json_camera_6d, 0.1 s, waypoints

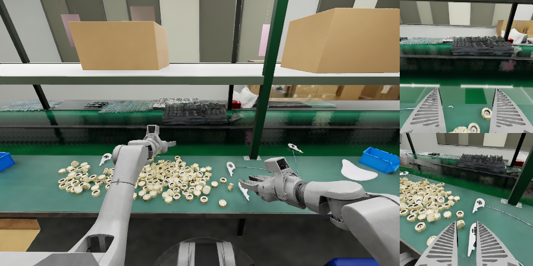R 191 192 651, -35 13 93, 90 -22 37, 41. L -199 55 881, 2 -3 100, 100 -1 -2, 119. Base. Camera 576, 0 -89 -46
{"right": {"position": [0.191, 0.192, 0.651], "rotation": [-0.257, -0.965, 0.040, 0.901, -0.225, 0.371], "gripper": 0.041}, "left": {"position": [-0.199, 0.055, 0.881], "rotation": [-0.014, -0.999, -0.029, 1.000, -0.013, -0.021], "gripper": 0.119}, "base": [0.000, 0.000, 0.000]}

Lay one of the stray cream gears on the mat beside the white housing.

{"right": {"position": [0.191, 0.196, 0.654], "rotation": [-0.280, -0.959, 0.044, 0.879, -0.238, 0.413], "gripper": 0.042}, "left": {"position": [-0.199, 0.055, 0.881], "rotation": [-0.014, -0.999, -0.029, 1.000, -0.013, -0.021], "gripper": 0.119}, "base": [0.000, 0.000, 0.000]}
